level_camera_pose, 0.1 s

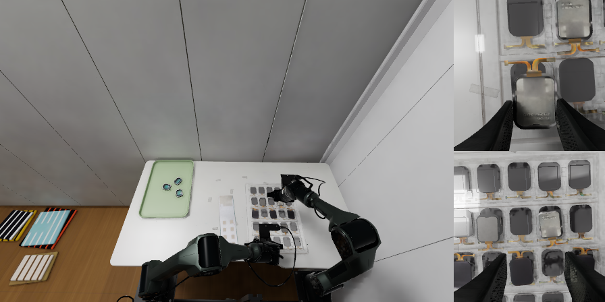R 281 853 427, 0 95 32, 100 1 -3, 48. L 170 932 235, 1 92 38, 100 0 -2, 33. Camera 977, 1 76 65, 100 -1 0
R570713357500595532600501497048 L542733309501592538600500498033

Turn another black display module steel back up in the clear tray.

R568720352501599517600500500047 L543733309501592538600500498026
